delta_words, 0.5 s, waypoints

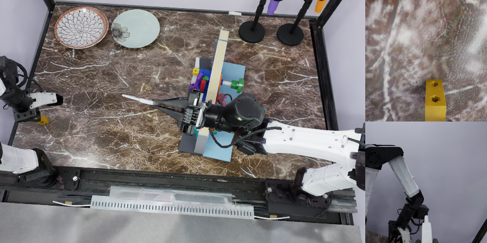R -46 550 272, -96 -27 10, 23 -49 84, 8. L -483 877 386, -1 100 2, 34 2 -94, 31. Camera 926, 2 92 39, 100 -2 0

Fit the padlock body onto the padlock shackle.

R right 0 tipright 1 close 8 L right 2 down 23 near 5 tipnear 1 close 1
